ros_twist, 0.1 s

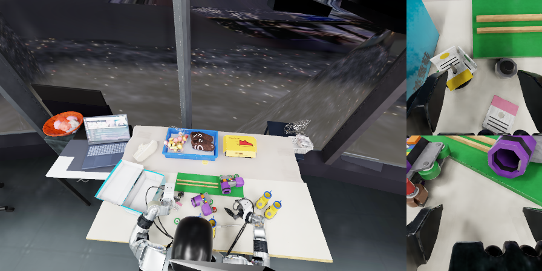R 317 -166 39, 59 67 -45, 69 -71 -15, 83. L 327 164 73, 73 0 -68, -1 -100 -2, 67. Camera -85 -15 1019, 67 5 -74, 11 -99 3

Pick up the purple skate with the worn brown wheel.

right_twist: {linear: {x: 0.000, y: 0.000, z: 0.000}, angular: {x: 0.00, y: 0.00, z: 0.00}}
right_gripper: {position: 0.083}
left_twist: {linear: {x: -0.058, y: -0.096, z: -0.006}, angular: {x: -0.01, y: 0.18, z: -1.55}}
left_gripper: {position: 0.068}
